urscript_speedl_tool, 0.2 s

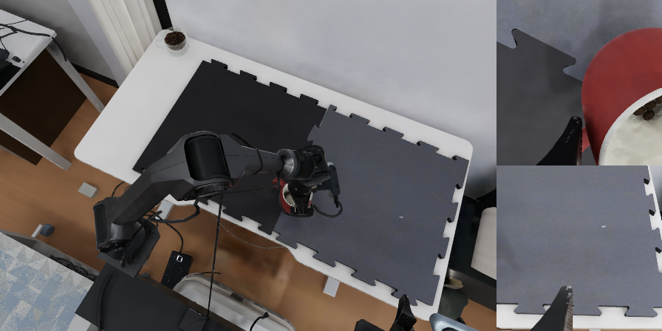R 319 607 -41, 30 65 69, 93 -2 -38, 88. L 128 837 238, -3 100 -1, 6 -1 -100, 88. Camera 964, 0 93 36, 100 0 0

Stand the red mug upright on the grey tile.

speedl(in_tool([0.000, 0.000, 0.000, 0.00, 0.00, 0.00]), a=5) # right
rq_move(31) # right
speedl(in_tool([0.081, 0.048, 0.007, -0.01, 0.02, 0.22]), a=5) # left
rq_move(133) # left
